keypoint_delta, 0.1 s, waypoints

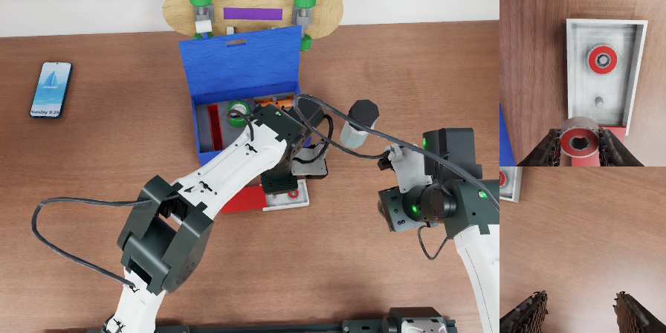R 249 712 208, -9 96 28, 96 1 29, 43. L 47 820 293, 4 100 2, 14 1 -99, 25. Camera 891, -1 93 37, 100 1 0

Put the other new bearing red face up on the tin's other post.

R500504502497502494505501498 L498518495486499520494500470
